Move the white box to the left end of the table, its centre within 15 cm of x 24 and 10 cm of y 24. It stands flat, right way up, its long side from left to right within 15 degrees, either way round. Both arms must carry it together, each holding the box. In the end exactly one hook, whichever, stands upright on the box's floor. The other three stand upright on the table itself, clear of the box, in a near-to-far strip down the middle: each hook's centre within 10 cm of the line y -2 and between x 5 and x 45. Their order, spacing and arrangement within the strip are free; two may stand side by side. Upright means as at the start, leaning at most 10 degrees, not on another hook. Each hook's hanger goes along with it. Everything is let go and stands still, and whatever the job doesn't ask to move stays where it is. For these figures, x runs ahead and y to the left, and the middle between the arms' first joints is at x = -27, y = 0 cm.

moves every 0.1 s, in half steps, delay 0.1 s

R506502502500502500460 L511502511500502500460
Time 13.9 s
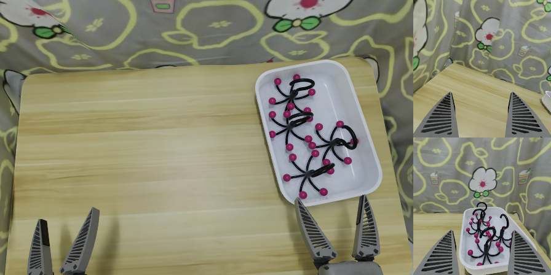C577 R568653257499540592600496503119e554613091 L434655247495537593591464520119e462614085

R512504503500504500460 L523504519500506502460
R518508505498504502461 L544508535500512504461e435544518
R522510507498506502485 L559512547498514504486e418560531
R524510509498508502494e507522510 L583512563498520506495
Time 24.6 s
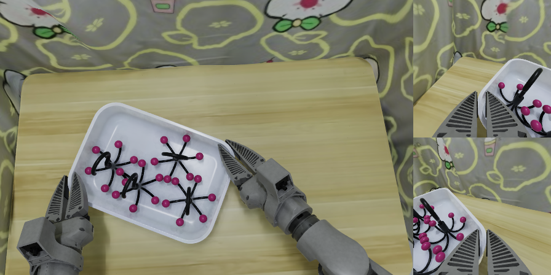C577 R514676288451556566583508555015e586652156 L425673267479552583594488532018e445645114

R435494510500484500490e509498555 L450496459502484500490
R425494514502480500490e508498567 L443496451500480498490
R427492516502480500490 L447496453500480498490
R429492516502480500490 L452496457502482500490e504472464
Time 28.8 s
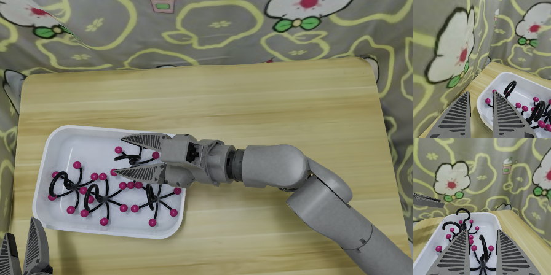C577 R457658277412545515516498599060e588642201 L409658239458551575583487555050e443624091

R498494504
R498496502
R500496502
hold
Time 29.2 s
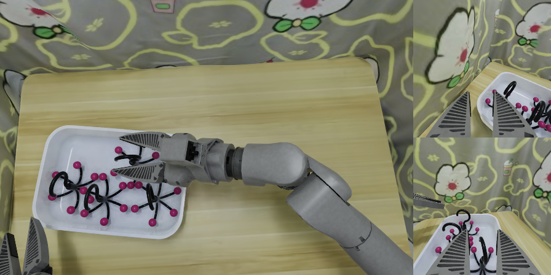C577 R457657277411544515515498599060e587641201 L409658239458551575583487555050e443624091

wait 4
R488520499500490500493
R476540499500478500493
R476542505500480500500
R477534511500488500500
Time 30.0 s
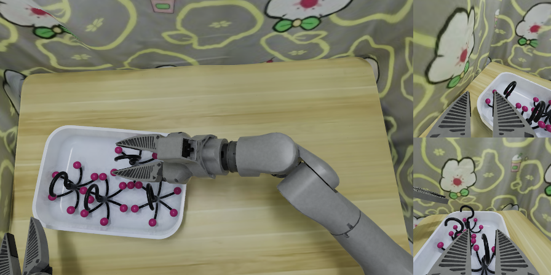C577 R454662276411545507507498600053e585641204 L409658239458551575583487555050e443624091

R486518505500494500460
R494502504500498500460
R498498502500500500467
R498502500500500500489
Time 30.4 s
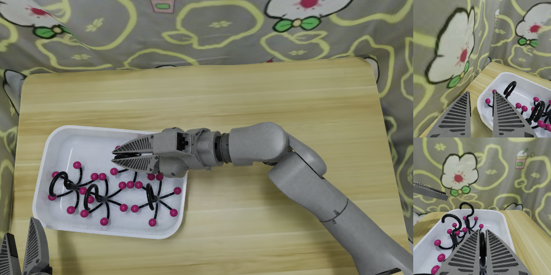C577 R452666277410545502501498600011e581640207 L409658239458551575583487555050e443624091

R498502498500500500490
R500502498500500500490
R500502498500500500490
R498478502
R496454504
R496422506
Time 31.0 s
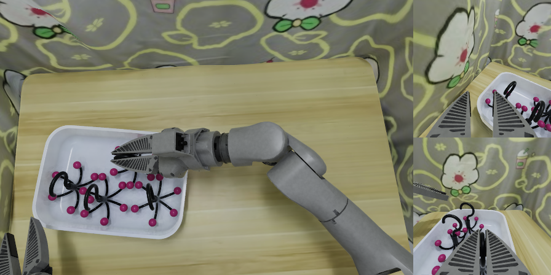C577 R451664277411545502501498600009e581639208 L409658239458551575583487555050e443624091

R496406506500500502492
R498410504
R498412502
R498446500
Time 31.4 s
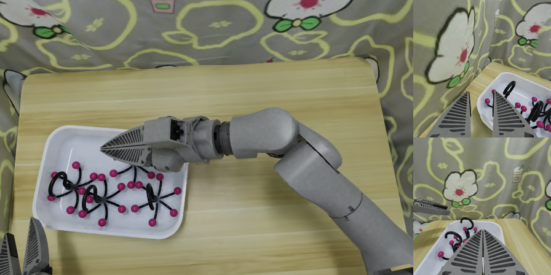C577 R451647278410545502501498600000e581636213 L409658239458551575583487555050e443624091

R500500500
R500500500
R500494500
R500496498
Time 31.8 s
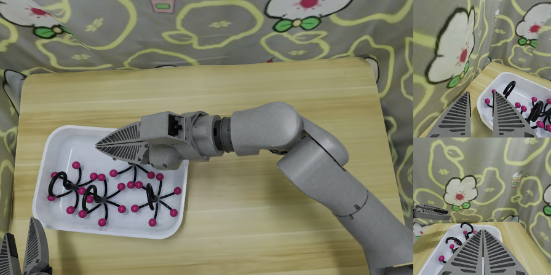C577 R451644279410544503501497600000e580634215 L409658239458551575583487555050e443624091

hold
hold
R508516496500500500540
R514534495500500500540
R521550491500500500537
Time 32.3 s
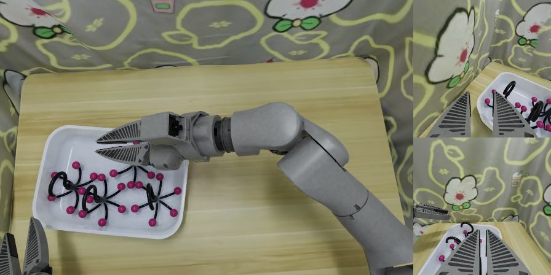C577 R451645278410544502501497600023e581634214 L409658239458551575583487555050e443624091

R525560491498500500515
R520554493498500498507
R516544495
R508524496
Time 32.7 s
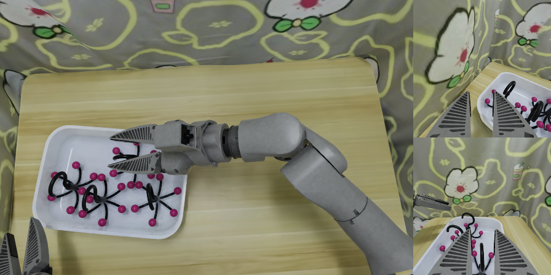C577 R455653277410544502501497600049e584637210 L409658239458551575583487555050e443624091

R504514496
R502506498
R502506498
R502506498
R502506498
R502504498
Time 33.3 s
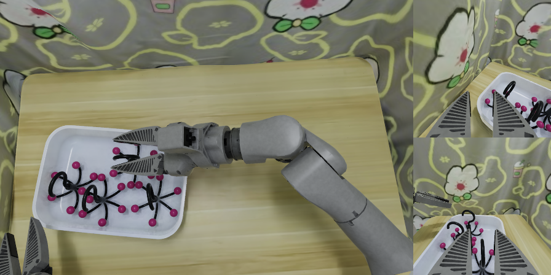C577 R455656277410544502501497600049e584638209 L409658239458551575583487555050e443624091

hold
hold
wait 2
R490522499
R480544501500496500500
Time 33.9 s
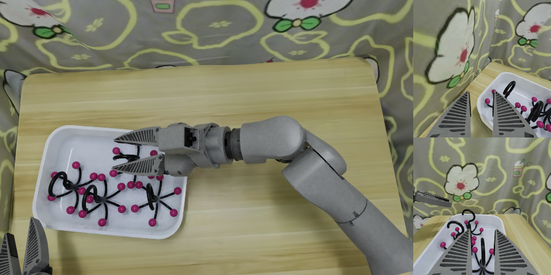C577 R455657277411545502501497600049e584638208 L409658239458551575583487555050e443624091

R476544501
R478532503
R486516503
R492508504
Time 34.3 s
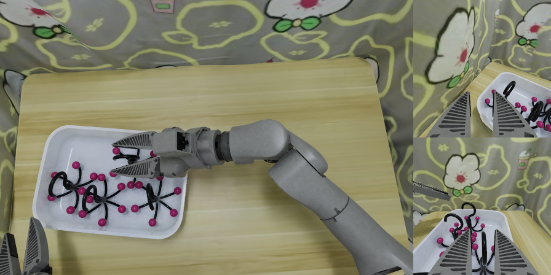C577 R452665276411545500499497600049e581639208 L409658239458551575583487555050e443624091

R496502504500502502460
R498500502500502500460
R498500502500500500470
R498498502500500500489
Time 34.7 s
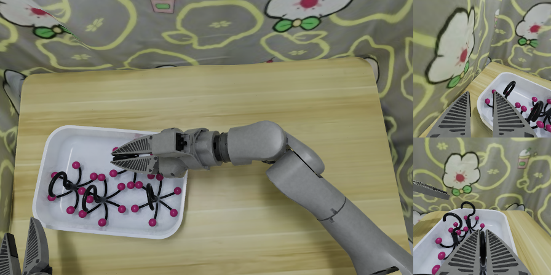C577 R451666276411545501499497600011e580640207 L409658239458551575583487555050e443624091

R498498502500500500490
R500498502500500500490
R494474502
R486452501
R484420501
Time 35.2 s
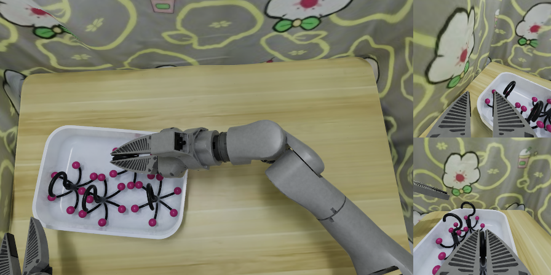C577 R451665276411545500499498600010e580639209 L409658239458551575583487555050e443624091

R488402503
R490402503
R492408502
R496444500
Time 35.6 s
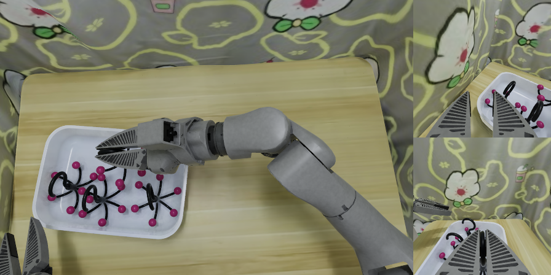C577 R448648277411545501499498600010e579636214 L409658239458551575583487555050e443624091

R498476500
R498492500
R498492500
R498494500
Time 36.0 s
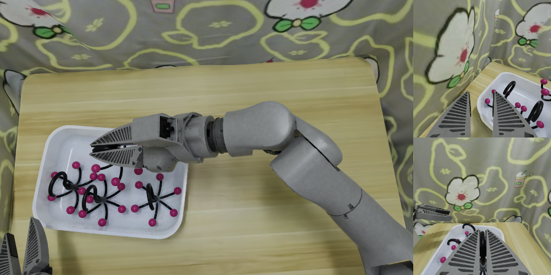C577 R448643277411545501499497600010e578634216 L409658239458551575583487555050e443624091

R498494498
R500496500
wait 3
R515498517500508500490
R530498532500514500490
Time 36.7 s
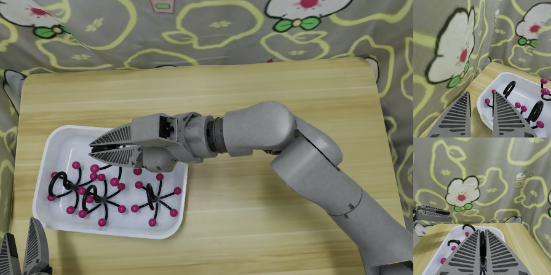C577 R448642278411545502500497600010e579634215 L409658239458551575583487555050e443624091

R553508551500522500490
R569512564498528500490
R576516568498532498490
R576516568498532498490
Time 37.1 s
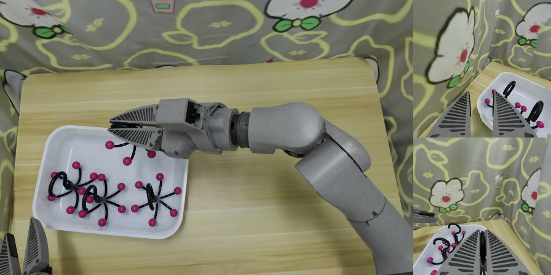C577 R459640291412544517518496598010e583635212 L409658239458551575583487555050e443624091

R576516568496532498490
R576516570496532498490
R574518570498532500490
R574522568498532500490e495520474
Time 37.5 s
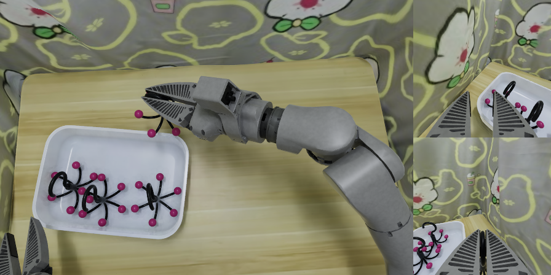C577 R476641308418544538540496591010e586637208 L409658239458551575583487555050e443624091

R565546560498528500490
R555568553498526498490
R534588530498516500490
R515596511
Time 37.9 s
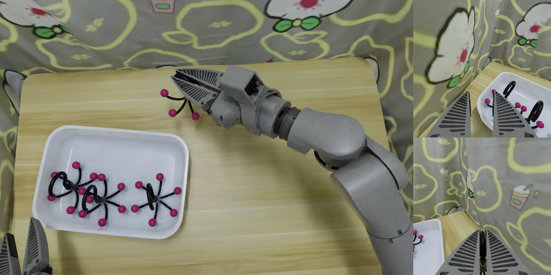C577 R489649320427544552557497582010e586641202 L409658239458551575583487555050e443624091

R504590498
R500576496
R498552496
R500534496
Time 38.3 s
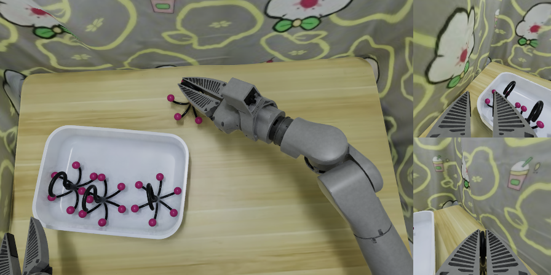C577 R490663321428544554559497581010e585645197 L409658239458551575583487555050e443624091

R500520496500500498539
R498514496500500498539
R498510496500500498529
R500508496500500498506
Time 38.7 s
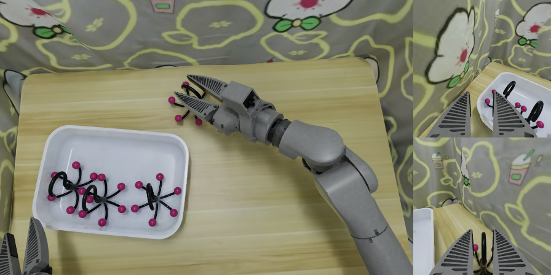C577 R490666321428544554559497581045e585645196 L409658239458551575583487555050e443624091

R500508496
R500510496
R500508498
hold
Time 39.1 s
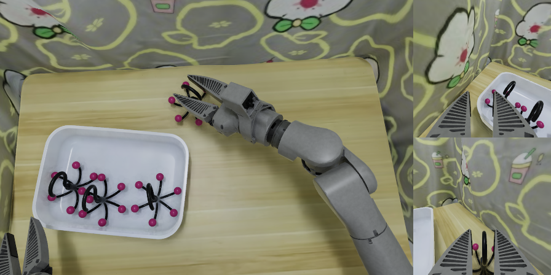C577 R490666321428544554559497581048e585645196 L409658239458551575583487555050e443624091

hold
hold
R506472496
R510444493
R504434462500490502540
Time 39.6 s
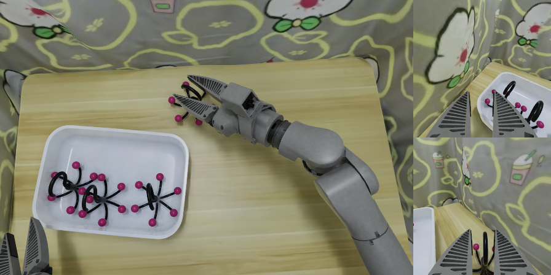C577 R490664320428545553558497581048e586645196 L409658239458551575583487555050e443624091

R494436434500480500540
R481466407498472500525
R472492394498468500507
R468504390500466500500
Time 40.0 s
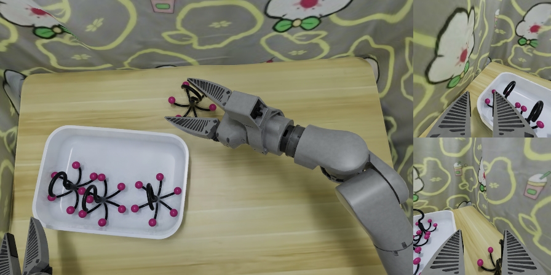C577 R488654308422544544548497588088e591643196 L409658239458551575583487555050e443624091

R466504386500466500500
R466504386500466500500
R466504386500464500500
R466502388500464500500
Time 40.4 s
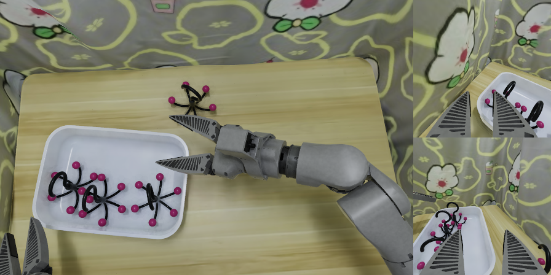C577 R480656282413545522523497597090e597641192 L409658239458551575583487555050e443624091

R468500392500466500500e500502496
R471498408500472500500e494504498
R472496420500476502500
R483498447500482502500
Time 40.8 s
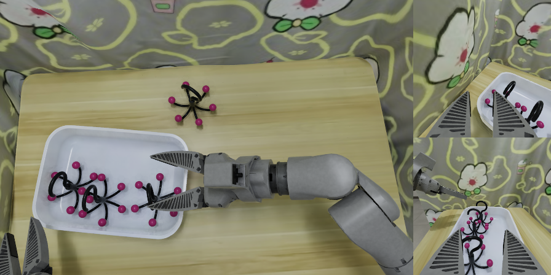C577 R474657261411545502501498600090e598641191 L409658239458551575583487555050e443624091

R491496473502490500500
R496496492
R500496498
hold
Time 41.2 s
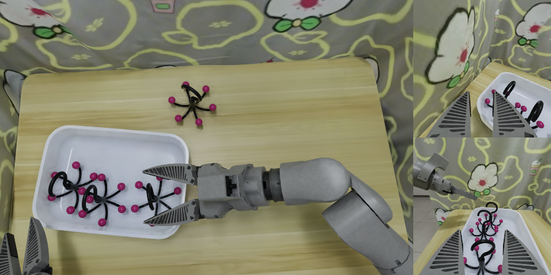C577 R472657255411545496495498600090e598641191 L409658239458551575583487555050e443624091

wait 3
R492518500500496500500
R486538499500494500500
R482548501500494502500
R480550503500494502500
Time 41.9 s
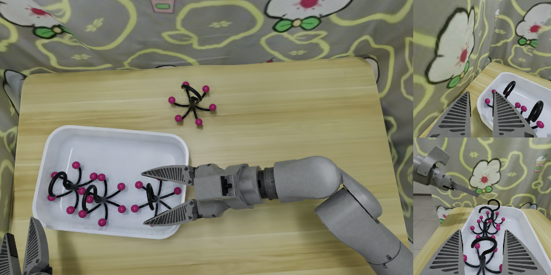C577 R470662254411545494492497600090e596642192 L409658239458551575583487555050e443624091

R482540501
R486526503
R492512502500500500460e502496506
R498504502500500500460e508494506
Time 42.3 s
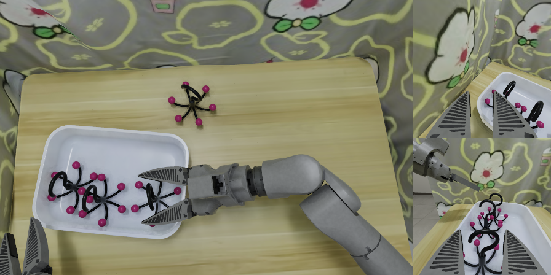C577 R467670254411545491489497599080e593644192 L409658239458551575583487555050e443624091

R502496506500500500460
R500498504500500502460
R500498500498500502460
R498498498498500502460
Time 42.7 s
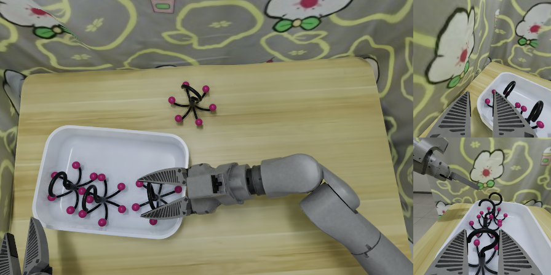C577 R467670255411545492489496599068e594643193 L409658239458551575583487555050e443624091

R498476498
R500454500
R502424502
R502408502
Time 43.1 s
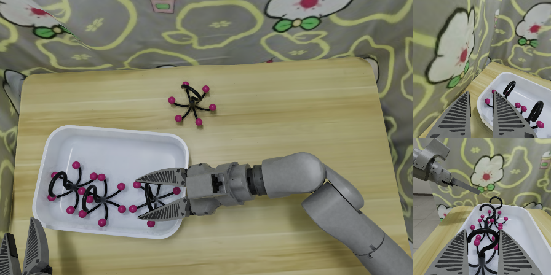C577 R467664254411544491489498599068e594642194 L409658239458551575583487555050e443624091

R500408502
R500416504
R502450504
R502482504
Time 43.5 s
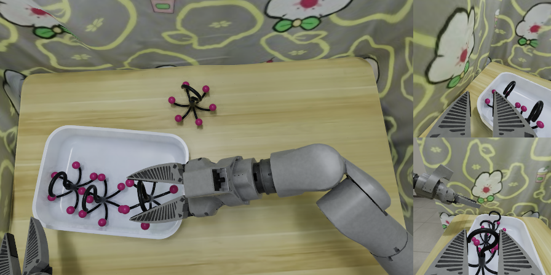C577 R467648254411544491489498599068e595639199 L409658239458551575583487555050e443624091

hold
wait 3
R513498511500508500490
R525498521500516500490
R542508530498526498490
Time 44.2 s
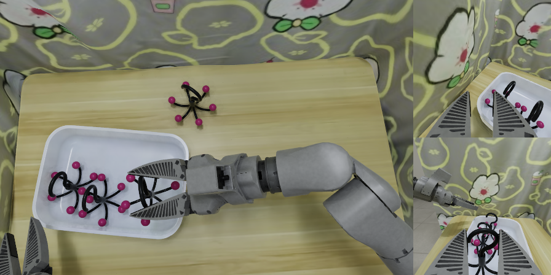C577 R468645257410544495493496600068e597638199 L409658239458551575583487555050e443624091

R556510539498534498490
R562514542498536498490
R562518538496536500490
R562518538496536500490
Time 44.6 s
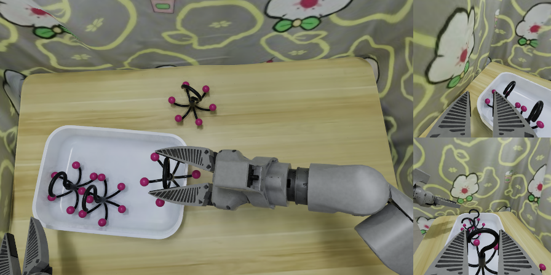C577 R480644268412544517517495598067e602639189 L409658239458551575583487555050e443624091

R562518538496536500490
R560514539496536500490
R558514539496536500490
R558514539496536500490
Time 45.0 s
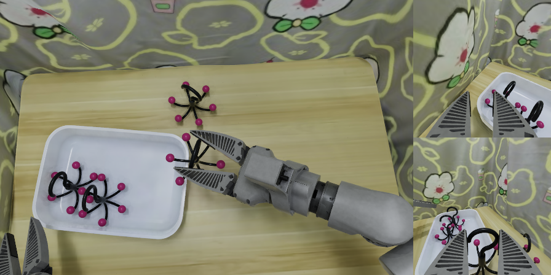C577 R495645280420544540543496590067e604642178 L409658239458551575583487555050e443624091

R560516541498536502490
R560532541498536502490
R560550543498538502490
R540576528498524500490
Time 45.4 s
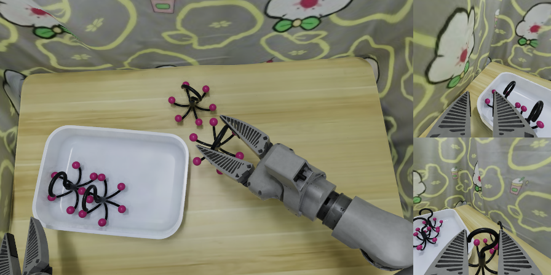C577 R508649290433544560565497576067e600646169 L409658239458551575583487555050e443624091

R518594509498512502490
R508592502
R504578498
R502552498
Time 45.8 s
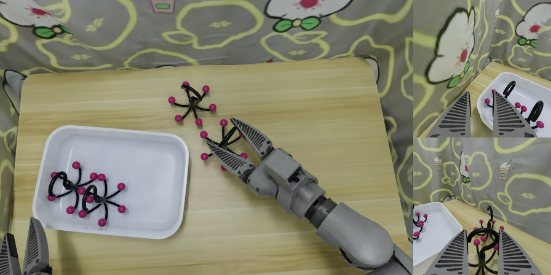C577 R512664293438544565572497570067e597648159 L409658239458551575583487555050e443624091

R500534496
R500516498500500500525
R500510498500500498525
R498506498500500498522
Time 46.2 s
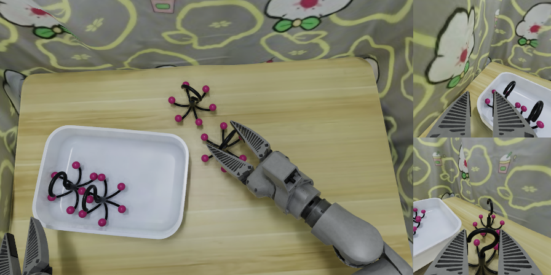C577 R512670293438544565572498569078e597648157 L409658239458551575583487555050e443624091

R498504498
R500504500
R500504500
hold
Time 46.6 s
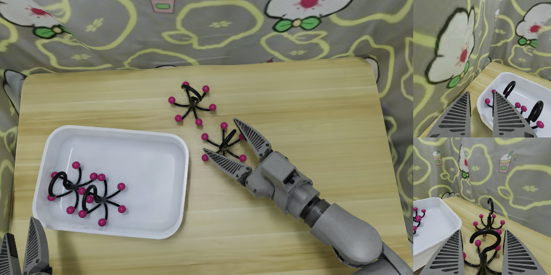C577 R512670293439545565572497570090e596648157 L409658239458551575583487555050e443624091

hold
hold
R504474494
R509448490
R483430475500492502500
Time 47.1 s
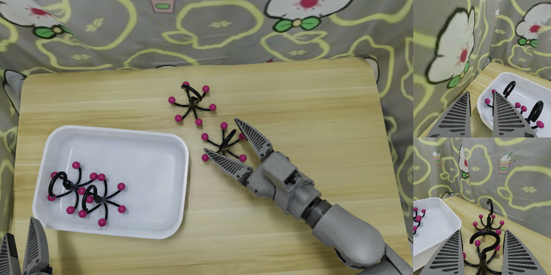C577 R513667292439545565572497569090e597648157 L409658239458551575583487555050e443624091

R456428459500486502500
R426452456502482500500
R406480457502480500500
R400492458500478500500
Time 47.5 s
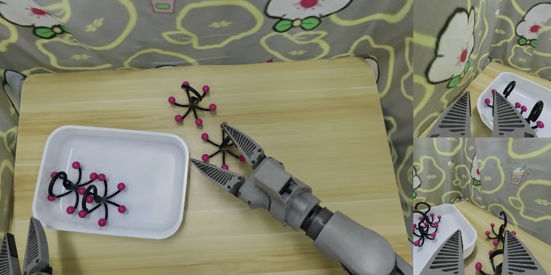C577 R502657284432545559565498576090e597648161 L409658239458551575583487555050e443624091

R404490463502480500500
R406488465502480500500
R404488465502480500500
R406488467504480500500
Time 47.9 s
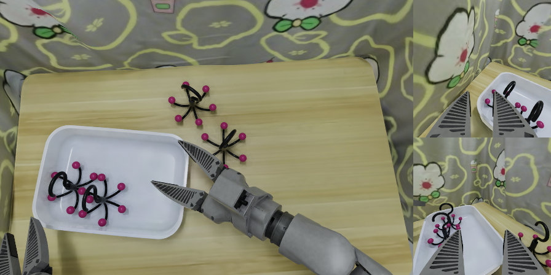C577 R480657273424545547552499585090e593650168 L409658239458551575583487555050e443624091

R406490467502480500500
R406492467502480500500
R404490467502480500500
R404490467502480500500
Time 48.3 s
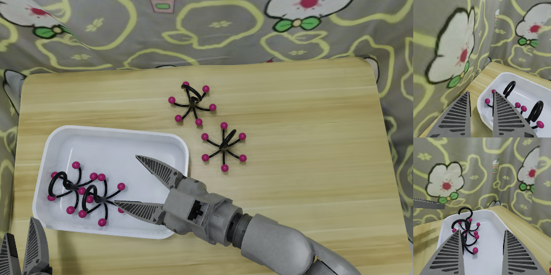C577 R460657264418545535539498592090e587651177 L409658239458551575583487555050e443624091

R406490467502480500500
R427490476502484502500
R445490485502488502500
R464492492502492500500
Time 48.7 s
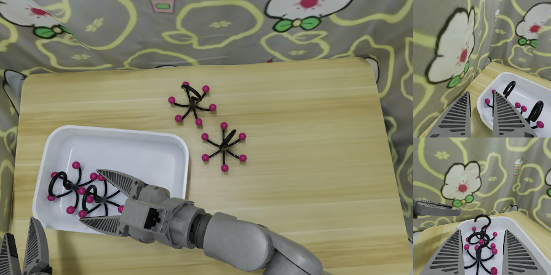C577 R443657256414545525527498596090e579651185 L409658239458551575583487555050e443624091

R476490497
R490494499e486502501
hold
hold
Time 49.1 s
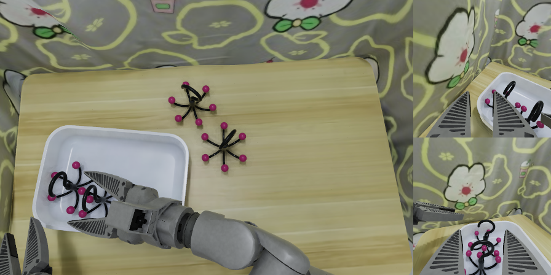C577 R438656255414545523524496597090e576651188 L409658239458551575583487555050e443624091

hold
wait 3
R492522502
R486540503
R480552503
